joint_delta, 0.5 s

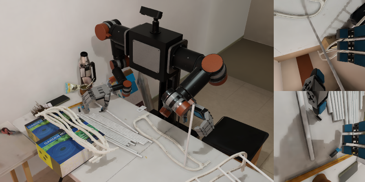R joints 93 -100 20 59 -87 -93 -82, 319 -271 37, -1 -15 -99, -56 82 -12, 73, tips -100 -53 143, -121 -143 145, -94 -159 142, -66 -175 139. L joints -144 -103 -107 -86 81 -122 -95, 269 484 280, 90 0 -44, -13 96 -25, 53, tips -101 60 139, -106 127 140, -79 142 138, -49 153 133. Camera 1417 1106 1380, -62 -55 -56, -67 75 0

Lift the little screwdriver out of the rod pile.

R521512465468542482537505t500500500i499499500m499499500r499499500 L500500500500500500500501r500500500
